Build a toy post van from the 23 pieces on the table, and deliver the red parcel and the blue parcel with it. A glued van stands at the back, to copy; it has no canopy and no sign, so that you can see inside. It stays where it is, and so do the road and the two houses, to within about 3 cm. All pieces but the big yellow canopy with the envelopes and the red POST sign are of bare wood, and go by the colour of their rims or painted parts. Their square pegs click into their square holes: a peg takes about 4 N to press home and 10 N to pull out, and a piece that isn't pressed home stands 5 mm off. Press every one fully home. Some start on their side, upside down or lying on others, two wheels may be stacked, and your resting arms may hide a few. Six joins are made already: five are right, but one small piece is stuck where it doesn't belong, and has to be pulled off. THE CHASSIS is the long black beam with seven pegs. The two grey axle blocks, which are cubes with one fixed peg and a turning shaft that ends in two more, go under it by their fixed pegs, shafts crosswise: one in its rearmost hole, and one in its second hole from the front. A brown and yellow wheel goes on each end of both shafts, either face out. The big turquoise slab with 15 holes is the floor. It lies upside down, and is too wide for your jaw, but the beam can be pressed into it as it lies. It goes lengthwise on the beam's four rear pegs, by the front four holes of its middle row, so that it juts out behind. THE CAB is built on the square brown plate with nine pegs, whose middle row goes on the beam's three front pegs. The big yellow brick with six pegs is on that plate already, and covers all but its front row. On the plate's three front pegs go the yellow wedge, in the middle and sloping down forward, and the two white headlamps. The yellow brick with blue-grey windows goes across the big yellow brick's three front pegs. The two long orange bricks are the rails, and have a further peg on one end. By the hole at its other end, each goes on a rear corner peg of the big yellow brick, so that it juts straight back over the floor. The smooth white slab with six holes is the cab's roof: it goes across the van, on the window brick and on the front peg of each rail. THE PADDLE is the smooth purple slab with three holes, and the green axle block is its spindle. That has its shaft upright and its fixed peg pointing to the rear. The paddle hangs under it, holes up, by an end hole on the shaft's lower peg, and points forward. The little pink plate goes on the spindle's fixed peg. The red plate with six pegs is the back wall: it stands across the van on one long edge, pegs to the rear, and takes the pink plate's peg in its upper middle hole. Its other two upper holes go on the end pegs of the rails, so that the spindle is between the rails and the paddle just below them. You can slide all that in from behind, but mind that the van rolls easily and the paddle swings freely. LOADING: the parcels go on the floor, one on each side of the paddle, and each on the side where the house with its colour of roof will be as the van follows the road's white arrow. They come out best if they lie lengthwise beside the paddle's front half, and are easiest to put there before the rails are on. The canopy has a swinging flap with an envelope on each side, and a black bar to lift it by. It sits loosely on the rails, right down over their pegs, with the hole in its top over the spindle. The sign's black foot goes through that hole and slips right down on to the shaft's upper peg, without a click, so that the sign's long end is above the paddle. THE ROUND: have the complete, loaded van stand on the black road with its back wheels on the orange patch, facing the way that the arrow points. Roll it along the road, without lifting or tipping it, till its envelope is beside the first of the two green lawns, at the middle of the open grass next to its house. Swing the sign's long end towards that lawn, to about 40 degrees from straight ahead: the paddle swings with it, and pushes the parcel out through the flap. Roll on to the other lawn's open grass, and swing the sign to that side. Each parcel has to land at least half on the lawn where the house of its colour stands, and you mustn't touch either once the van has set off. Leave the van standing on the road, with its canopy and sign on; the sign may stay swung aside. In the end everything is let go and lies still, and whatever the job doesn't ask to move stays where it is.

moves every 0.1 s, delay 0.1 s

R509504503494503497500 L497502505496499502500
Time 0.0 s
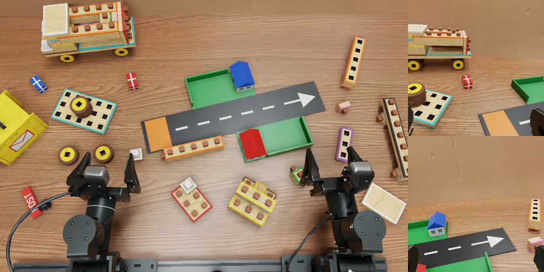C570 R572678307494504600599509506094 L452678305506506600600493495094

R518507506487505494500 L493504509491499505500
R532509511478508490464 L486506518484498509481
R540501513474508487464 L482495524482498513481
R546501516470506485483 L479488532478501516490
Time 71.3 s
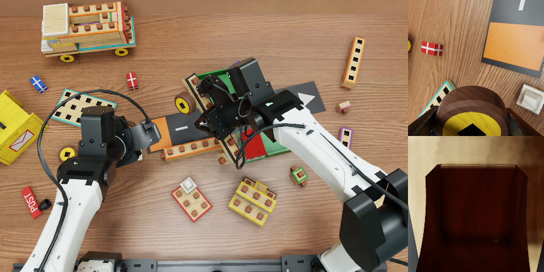C570 R500686326435574515560539570027 L464692320517573566530560426051

R498500504 L568502451520534498490
R498500501 L567503451520532497490
L566504451519531496490
L559508457517526496490
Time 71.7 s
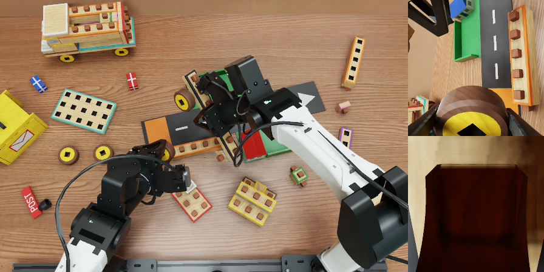C570 R500686327435575516561539569027 L488684304549547573508582443051

L553511465515522497490
L535518481508513501490
L520528493501506505490
L507531499497501506490
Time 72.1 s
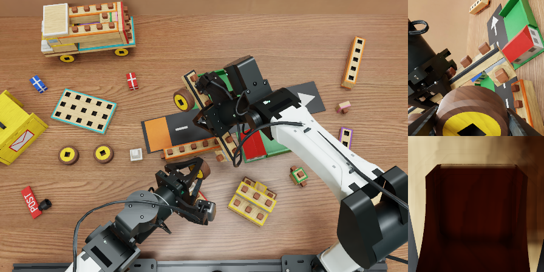C570 R499686328435575516561539569027 L504680297567528569505591459051

L501528498495500506490
L499526496495500505490
L499522496496500504490
L499522496496500504490
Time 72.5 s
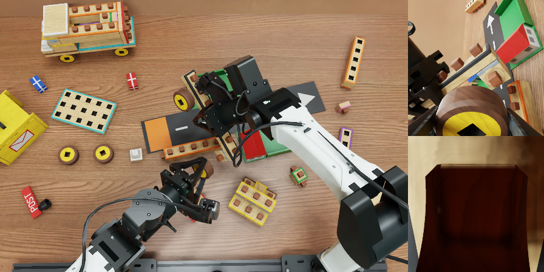C570 R499686328435575516561539569027 L504682298566530569503591458051

L499522496496500504490
L499517497497500503490
L500510498
L500504499
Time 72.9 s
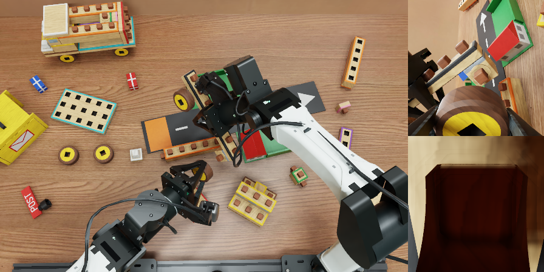C570 R499686328435575516561539569027 L504687297565534568500589455051

hold
hold
hold
L504502505
L507504509500501500490
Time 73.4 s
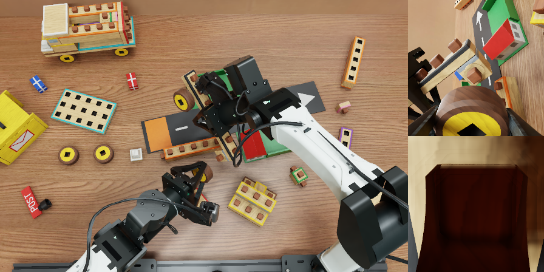C570 R499686328435575516561539569027 L504686297565533568501590456051

L506505508
L506505508
L507498509500501501490
L507498510
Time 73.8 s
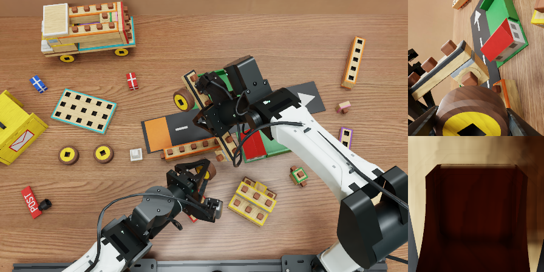C570 R499686328435575516561539569027 L506691299564537567498588453051

L507493510
L510487511503501498490
L511485511503501497490
L510485510503501497490
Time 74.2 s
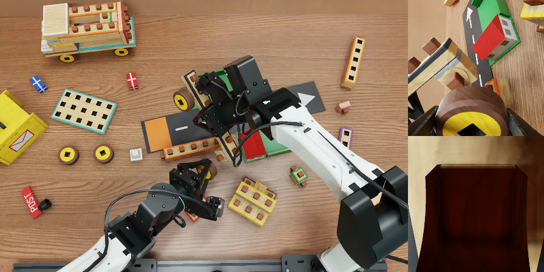C570 R499686328435575516561539569027 L507694300563539567496588452051

L510486508503501498490
L510486508503501498490
L509485508503501497490
L508484507503501497490
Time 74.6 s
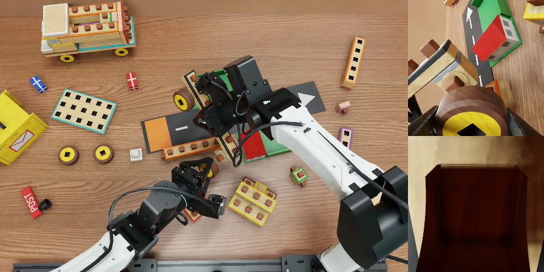C570 R499686328435575516561539569027 L508694301563539567496588452051

L507484506503501498490
L507484506503501498490
L507484506503501498490
L505489504
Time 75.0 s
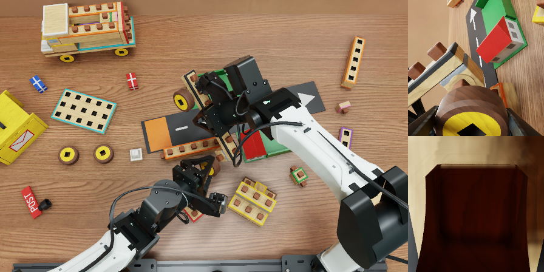C570 R499686328435575516561539569027 L509691302564536568498589454051

L502496502
hold
hold
hold
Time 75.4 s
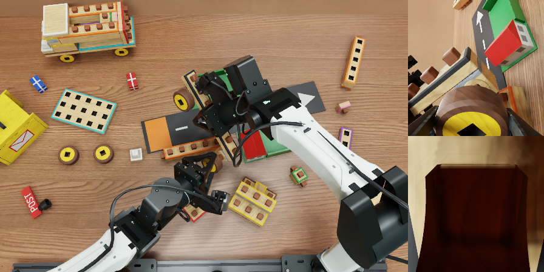C570 R499686328435575516561539569027 L510690302564535568498589455051

hold
L503501500
L505502500500501499490
L505502502
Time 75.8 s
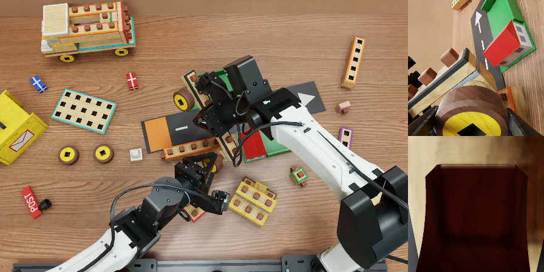C570 R499686328435575516561539569027 L510691303564537567497589454051

L505500501
L504499500
L503497500
L503496500
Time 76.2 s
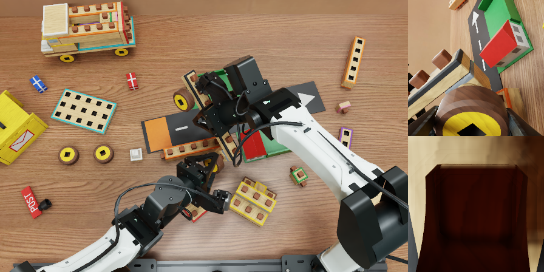C570 R499686328435575516561539569027 L511692303564537567497589454051

L502496500
L502496500
L501497500
L501499499
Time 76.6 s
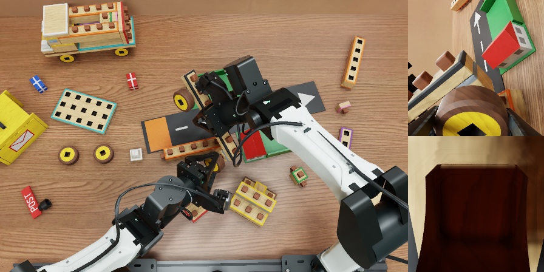C570 R499686328435575516561539569027 L511691303565536567497589455051

hold
hold
hold
hold
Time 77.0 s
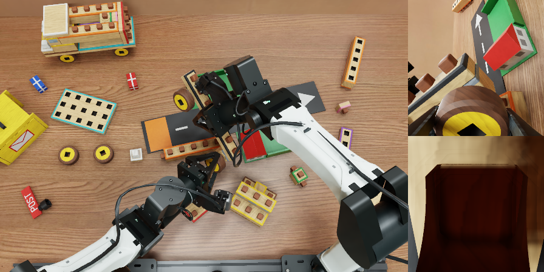C570 R499686327435575516561539569027 L512691303565535567498589455051

L500501500
L501500500
hold
hold
hold
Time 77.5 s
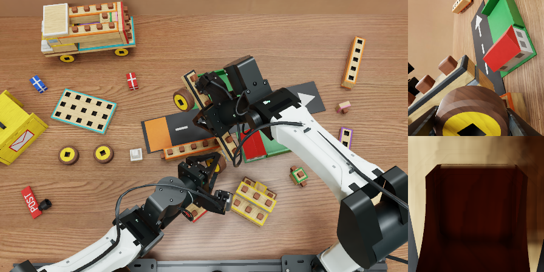C570 R499686327435575516561539569027 L512691303566535567498589455051

hold
L498500502
L497500503
L497500503
L498500502
L498500502
L498500502
L498500502
L498500502
L498500502
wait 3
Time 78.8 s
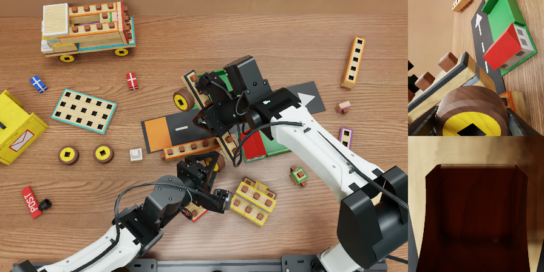C570 R499686327435575516561539569027 L511691303566535567498589455051

hold
L502500499
L503500498500501500490
L503500498
L502500498
L502500499
L502499499
L502499498
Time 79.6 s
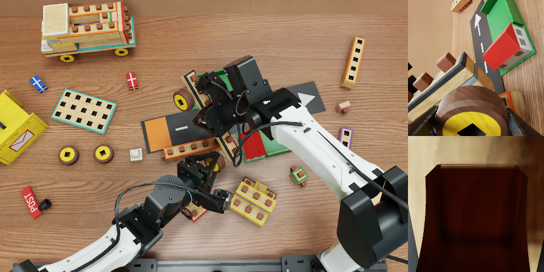C570 R499686327435575516561539569027 L512691303566536566498589455051

L502499498
L501499499
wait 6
L500500500
L501500501
hold
L501501502
L501502502
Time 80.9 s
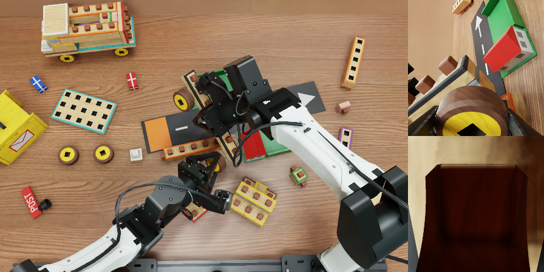C570 R499686327435575516561539569027 L512691303566535566498589455051

L502502503
L502501503
L503500504
L503500503
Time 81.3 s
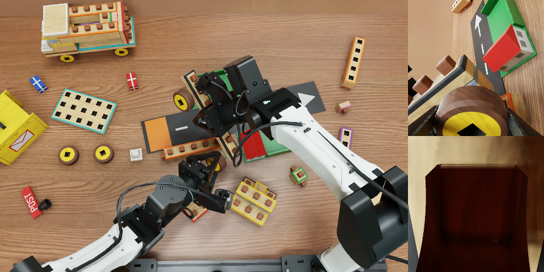C570 R499686328435575516561538569027 L512691304566535566498589455051

L502500502
L501499502
L501499501
L501499501
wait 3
L501500501
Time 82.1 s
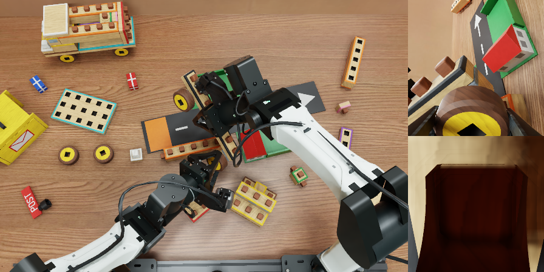C570 R499686328435575516561538569027 L513692304566536566498589455051

L502501502501499499490
R499499499499500500490 L504502504
R497499497498499501490 L505502504
R495497494497499502490 L503501503
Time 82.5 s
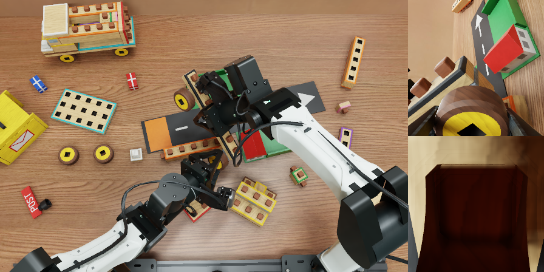C570 R500686328436575517562537569027 L514692305566535567498590456051

R493496492496499503490 L503500502
R493496492496499503490 L502499502
R493496492496499503490 L502499501
R493496492496499503490 L501498501
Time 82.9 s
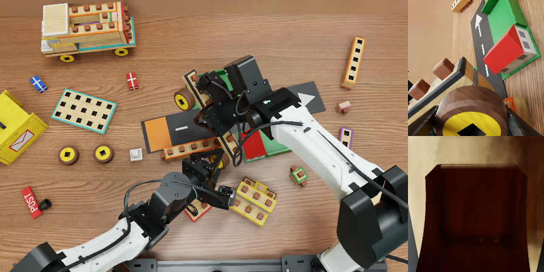C570 R500687328436575517562537569027 L514692305566535567498589455051

R493496492496499503490 L501498501
R493496492496499503490 L501498501
R493496492496499503490 L501498501
R494496493497499502490
R494496493497499502490
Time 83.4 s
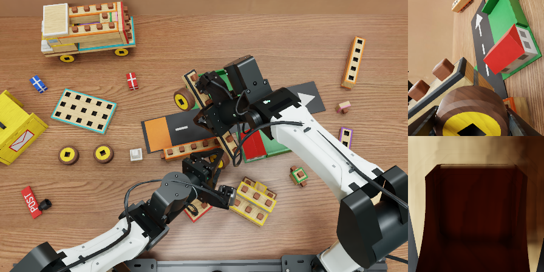C570 R500686328436575516562537569027 L514692306565535567498589455051

R494497493497499503490
R494497493497498503490
R494497492497498503490
R494497493497499503490
R494497493497499503490
R494497493497499503490
R494497493497499503490
R494497493497499503490
R497498496498499502490 L501500500
R500500499500499501490 L500500500
L500500500500500500531
L500500500499500500531
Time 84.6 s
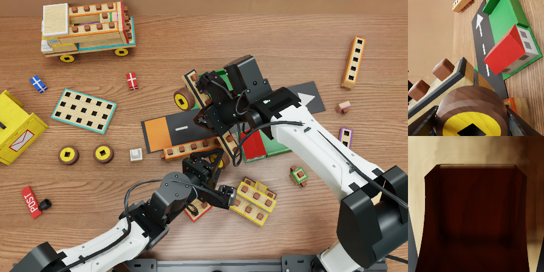C570 R500686328436575516562538569027 L514692306565534567499590456056

L500500500499500500524
R502502501
R502502501
R502502501
R502502501 L494498495
R502502501 L489496490
